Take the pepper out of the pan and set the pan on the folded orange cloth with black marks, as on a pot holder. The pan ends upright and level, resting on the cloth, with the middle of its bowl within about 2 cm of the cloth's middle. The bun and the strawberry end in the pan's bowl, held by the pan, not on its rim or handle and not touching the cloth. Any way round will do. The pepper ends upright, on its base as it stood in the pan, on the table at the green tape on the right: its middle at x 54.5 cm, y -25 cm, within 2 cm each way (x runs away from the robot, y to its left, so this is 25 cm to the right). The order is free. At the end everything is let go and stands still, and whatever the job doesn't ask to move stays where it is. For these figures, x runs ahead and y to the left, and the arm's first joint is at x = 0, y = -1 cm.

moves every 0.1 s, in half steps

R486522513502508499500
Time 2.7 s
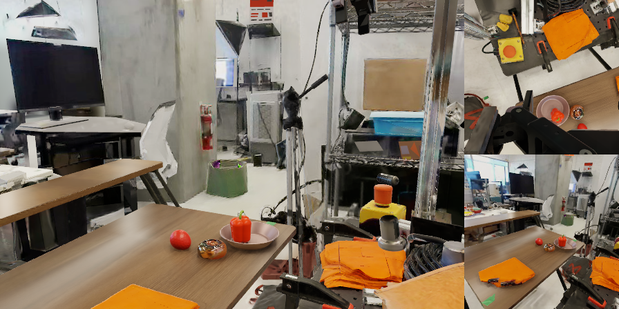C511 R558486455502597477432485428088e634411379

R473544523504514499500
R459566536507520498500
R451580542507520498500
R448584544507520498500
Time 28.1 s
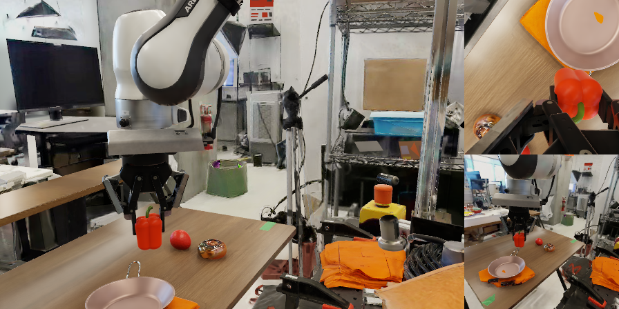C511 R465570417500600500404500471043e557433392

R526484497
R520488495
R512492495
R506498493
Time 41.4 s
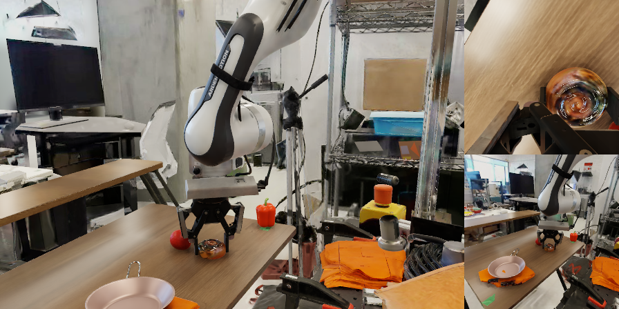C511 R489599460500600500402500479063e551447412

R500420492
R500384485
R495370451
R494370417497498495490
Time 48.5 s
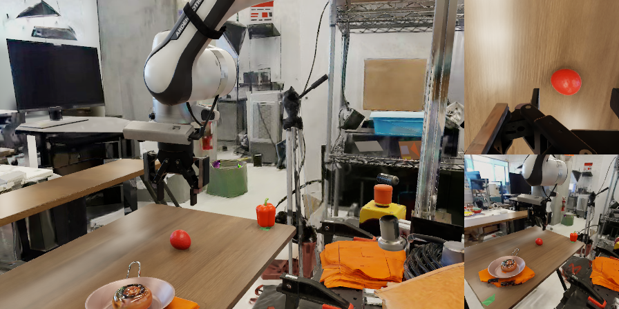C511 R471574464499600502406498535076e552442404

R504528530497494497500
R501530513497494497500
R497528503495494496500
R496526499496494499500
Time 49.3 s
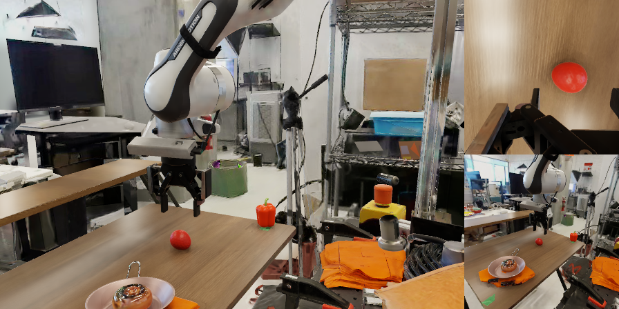C511 R472582468501600501406500535076e549448407

R495512503
R496508501498494501500
R496504501498494501500
R496500499498494501500
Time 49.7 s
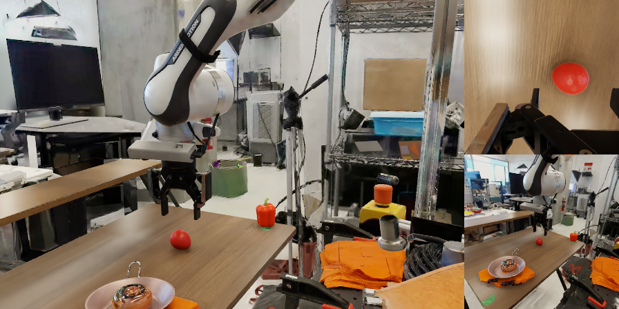C511 R472583468501600501406501535076e548449407

R494498498
R494498498
R496498499
hold
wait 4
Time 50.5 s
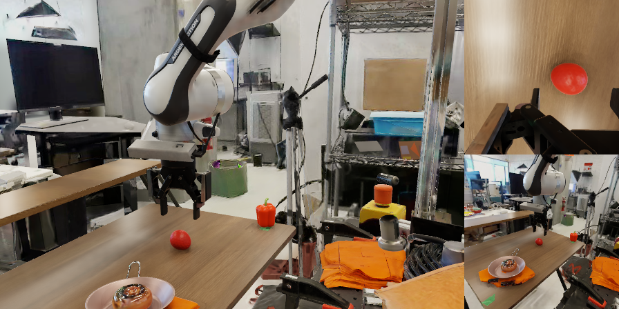C511 R472583468501600500406500533076e548449408

hold
hold
hold
hold
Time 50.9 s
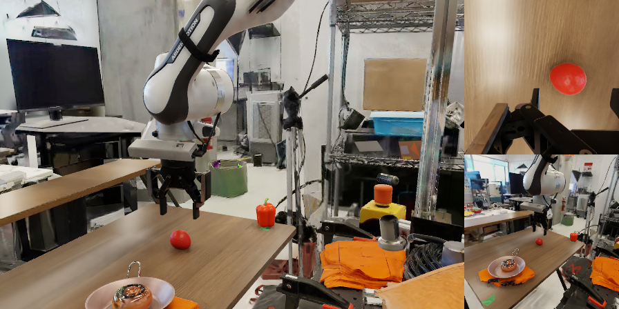C511 R472583468500600500405500532076e548450408

R498528499500506500500
R497554503500512500500
R497570503500516500495
R496574507502516501495
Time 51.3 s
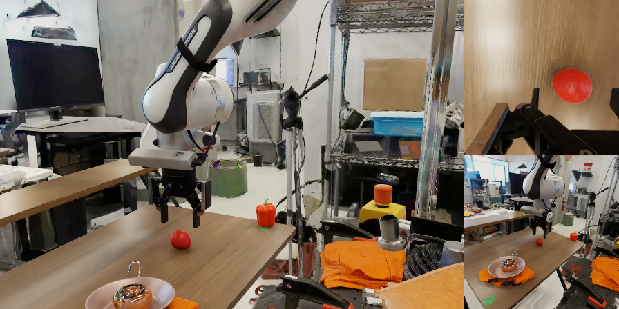C511 R472588467501600498406501535075e547452408

R493562509504512501495
R492546508504510501500
R490528507504508501500
R490516506504506501500
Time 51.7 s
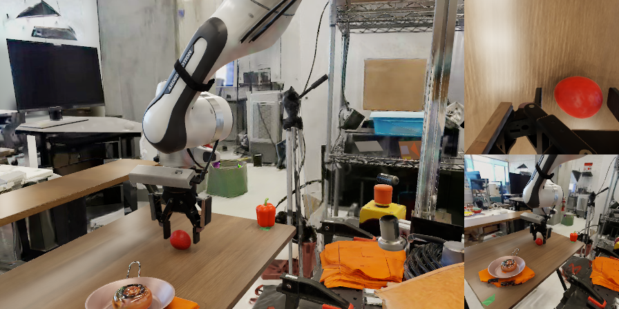C511 R472597468501600499407502538071e544458410

R490508506504506501460
R493504504503506503460
R495502505503506503460
R495500505504506501460
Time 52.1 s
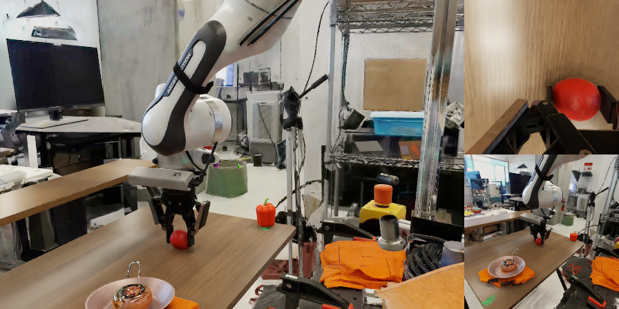C511 R472598468501600499407501538048e543459410

R497500503502504501460
R497502503502504501460
R499480502502504501460
R499460502502504501460
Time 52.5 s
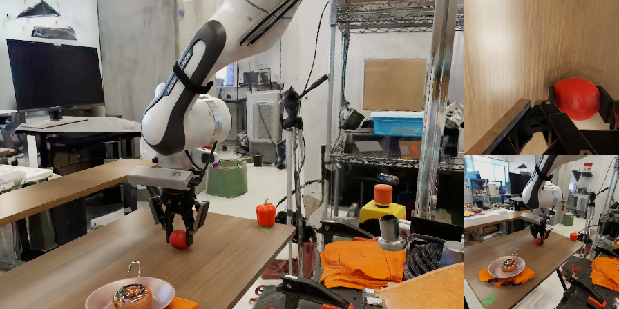C511 R471597468500600499408501538045e544459410

R499420496
R503382488
R505368452
R511368416502504494490
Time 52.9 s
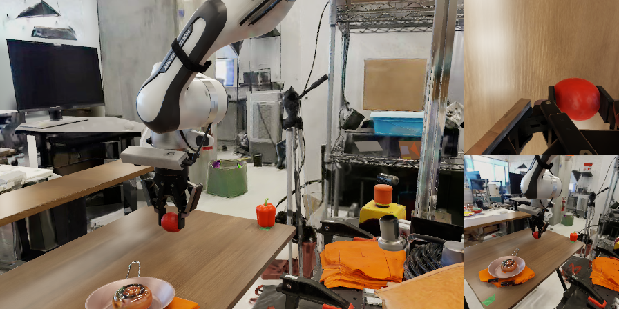C511 R466585467497600499408498538045e546453408

R523406419502504492490
R534442439503504490490
R544474471503504490490
R545488494505506491490
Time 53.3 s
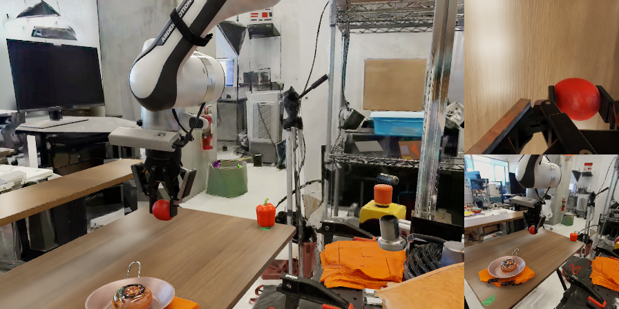C511 R465577458497600498407498538045e549446403

R543490502505506491490
R535488500504504493490
R530486496504504493490
R528484495504504493490
R528484495504504493490
R528484495504504493490
R528484495504504493490
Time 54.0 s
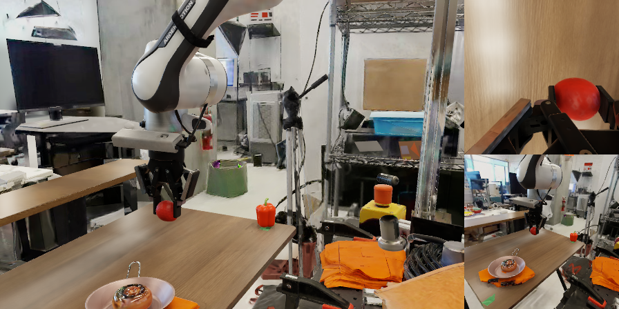C511 R467577459498600498408499539045e549446403

R528484495504504493490
R524486494504502495490
R519488493
R512492495
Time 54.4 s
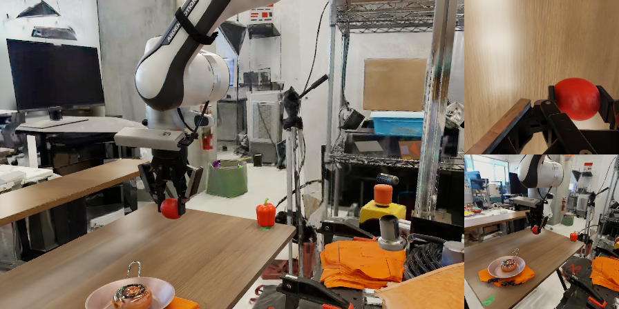C511 R469576459500600500408500540045e550444402

R507496498
R506498500
hold
hold
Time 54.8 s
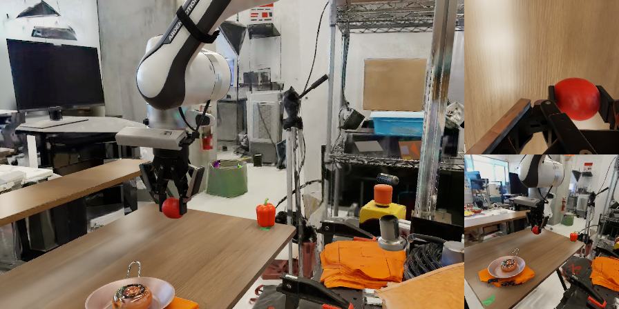C511 R470576458500600500408501540045e550443402

hold
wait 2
R494500471500498500490
R490500441500496500490
R487500428500494500490
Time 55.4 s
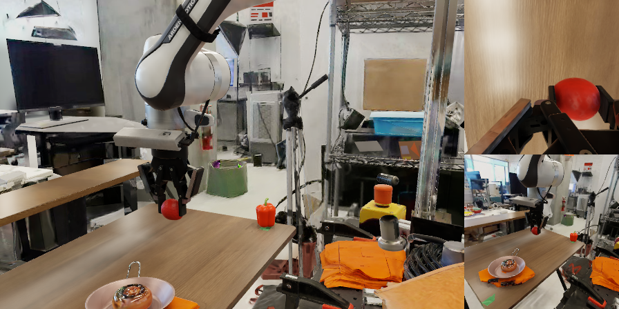C511 R469576454501600500408501539045e550443400

R484500415499492502490
R483500412501492502490
R484500410501492502490
R486500438501496504490
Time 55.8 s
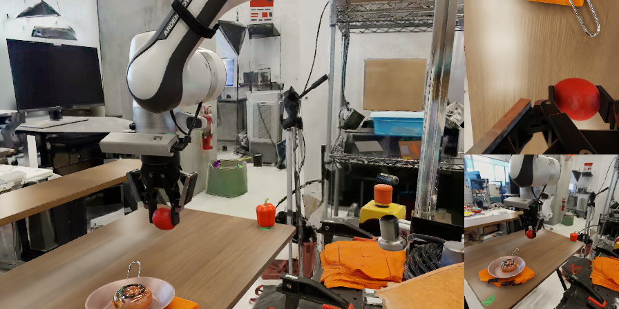C511 R468575440503600499406503535045e551441394

R485500436501496504490
R483502433500496506490
R481502420500494506490
R482502437502494507490
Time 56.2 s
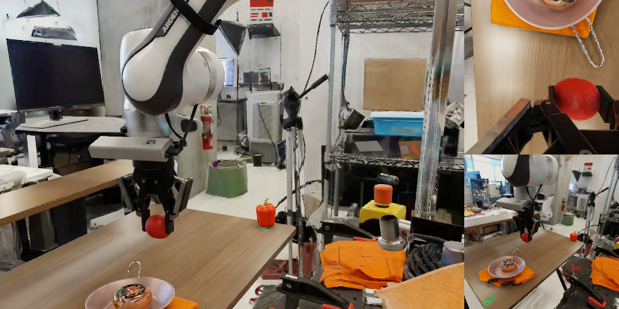C511 R466575430503600499405503532045e551439390

R480502432503494505490
R479502428501494504490
R478502417500494506490
R480502436500496506490
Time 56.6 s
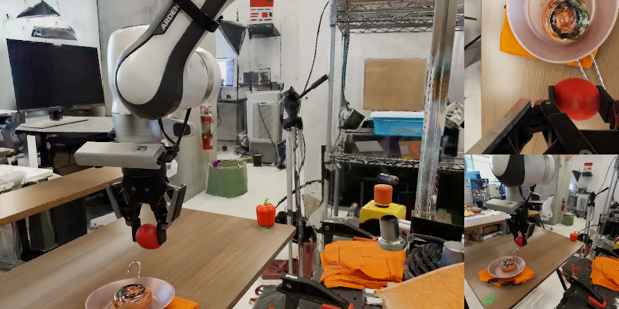C511 R465575418503600500404503529045e552439385

R479502434500496506490
R478502430500494506490
R475504418500494506490
R478504438500494506490
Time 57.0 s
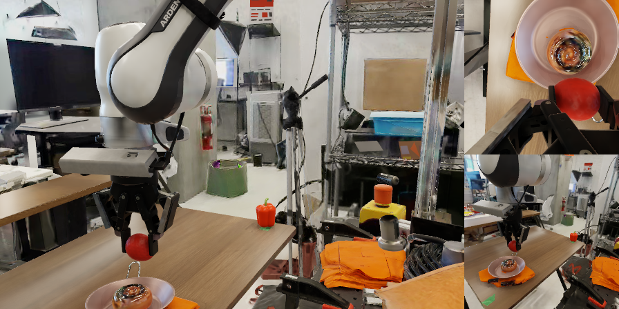C511 R463575409503600500404502527045e552438382

R475510433500494506490
R473518432500494506490
R470524429500494506490
R462544429500492506490
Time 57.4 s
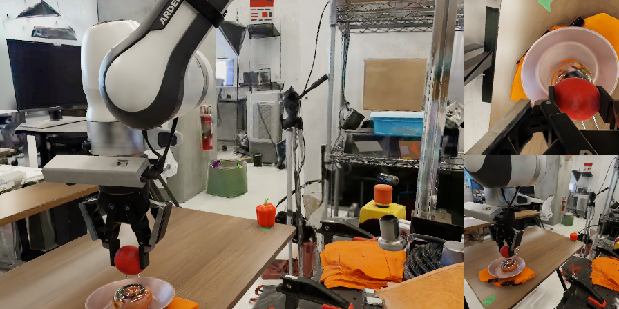C511 R462576398502600500403502524045e552438378

R454564435500492506490
R456560458500494506490
R454568479502496507490
R452570493502498507490
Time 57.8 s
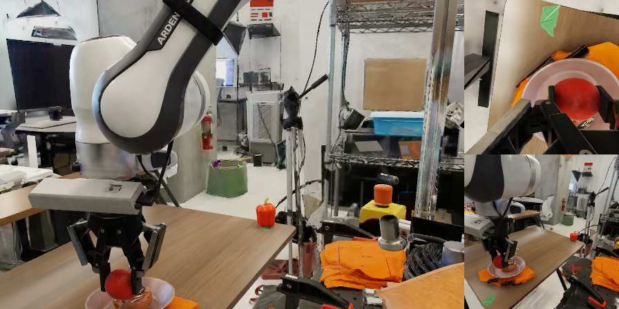C511 R460582389502600500402501520045e550442375

R455566498500500506490
R459560499498500506490
R463550498498502506490
R463540498496502507490
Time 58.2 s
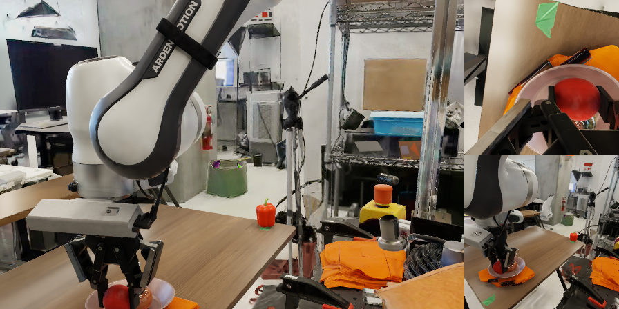C511 R459588390502600502402501519045e547446374

R466532497496502507490
R466526497496502507490
R468522495496502507518
R468520495496502507518
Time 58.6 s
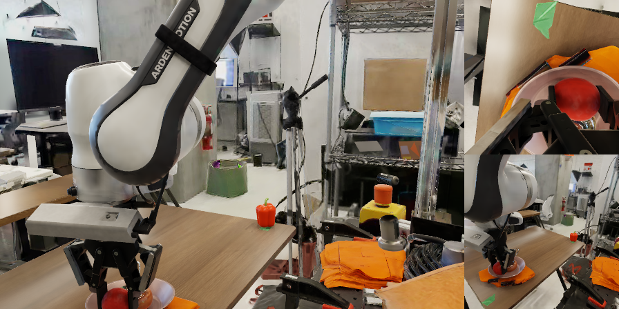C511 R459589390501600502402501519048e546447374

R470520496494502507518
R470522496495502505512
R474496497495502505500
R478470496495502505500
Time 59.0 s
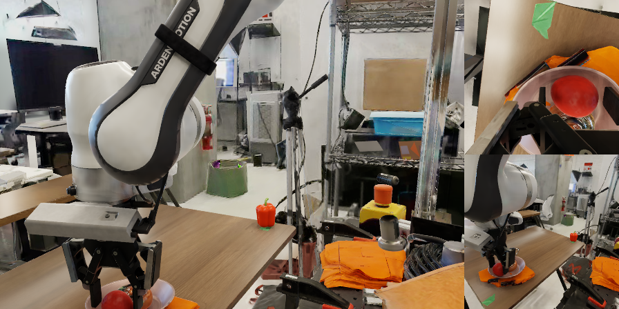C511 R458589390501600502402500519063e547446374

R487426496495502503511
R497386497496502501511
R509360498496502499524
R521350498497502497515
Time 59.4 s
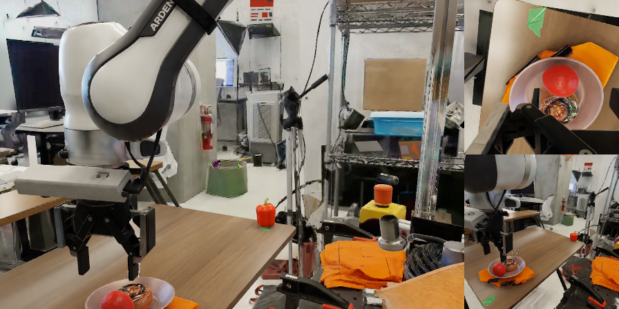C511 R456574390500600501402499519079e551440375

R524394496497502497514
R520442495499500498506
R515484498
R509508498
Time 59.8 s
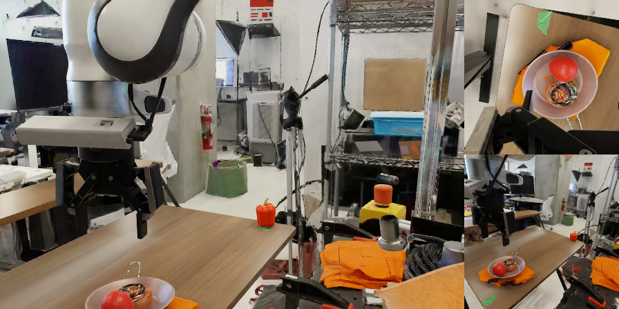C511 R458562389500600500402500520089e558432376

R504514501
R498510501
R493506502
R491506502
R491506502
R491506502
R491506502
R491506502
R491506502
R491506502
R491504502
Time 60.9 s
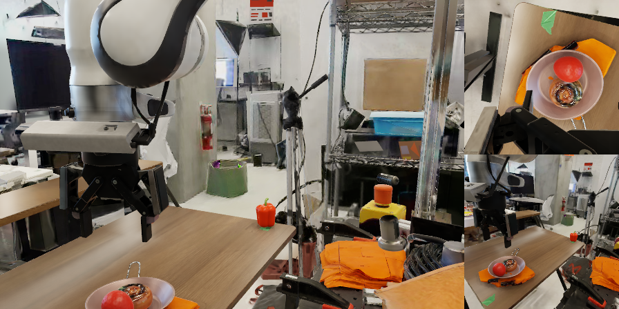C511 R460563389501600500402501520089e558432376

R491504502
R489502501
R489500501
R489500501
R490500499
R490500499
R490500499
R490500499
R489500501
R491500502
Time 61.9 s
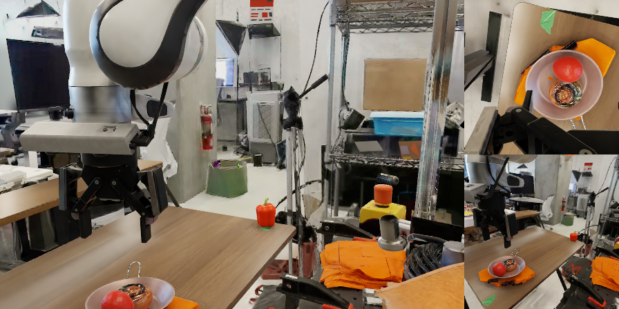C511 R459564389501600500402501520089e558433376

R494502500
R496502501
R496500501
R496500501
